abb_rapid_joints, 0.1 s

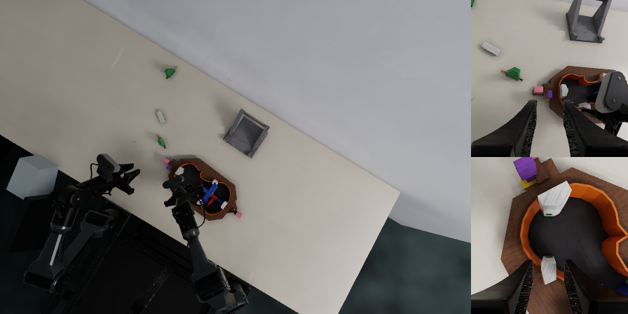R joints 56 118 -83 -1 40 1, 263 91 67, 21 29 -93, 82 -58 1, 32. L joints 12 55 -46 -32 55 26, 251 259 253, 63 -29 -72, -14 -96 26, 29. Camera 399 -84 1314, 7 5 -100, 50 -86 -1
T_ROB_R: MoveAbsJ [55.6,117.9,-82.8,-1.0,39.7,0.9], vmax, fine, tool0;
T_ROB_R: g_MoveTo 32.3;
T_ROB_L: MoveAbsJ [11.8,54.5,-45.7,-31.5,54.7,25.7], vmax, fine, tool0;
T_ROB_L: g_MoveTo 29.1;

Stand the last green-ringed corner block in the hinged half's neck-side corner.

T_ROB_R: MoveAbsJ [55.9,114.9,-82.6,-1.1,42.8,0.6], vmax, fine, tool0;
T_ROB_R: g_MoveTo 32.7;
T_ROB_L: g_MoveTo 29.7;
